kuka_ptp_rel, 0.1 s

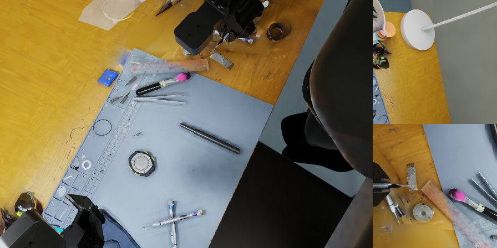R joints -78 -50 116 -116 -47 61 17, 342 -235 49, 1 -1 -100, 99 -14 1, 6. L joints 26 14 12 -159 30 80 10, 360 231 227, 79 -10 -60, -14 -99 -2, 107. Camera 147 192 962, 17 -25 -95, -83 -56 0

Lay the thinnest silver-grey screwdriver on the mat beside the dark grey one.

R: PTP_REL {A1 3.31, A2 1.04, A3 -4.91, A4 1.10, A5 -6.84, A6 3.42, A7 -6.53}
R: GRIP(0.0)
